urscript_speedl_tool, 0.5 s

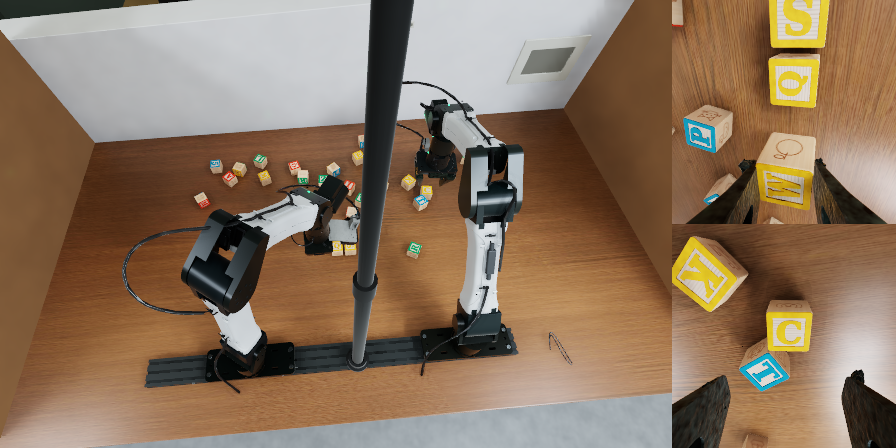R 246 840 627, 0 100 1, 100 0 -5, 56. L -63 855 446, -2 98 19, 9 20 -98, 32. Camera 920, -2 86 51, 100 2 0

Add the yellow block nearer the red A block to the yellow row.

speedl(in_tool([0.011, 0.003, 0.057, -0.02, 0.00, 0.02]), a=5) # right
rq_move(112) # right
speedl(in_tool([0.007, 0.002, 0.020, 0.01, 0.01, 0.01]), a=5) # left
rq_move(224) # left
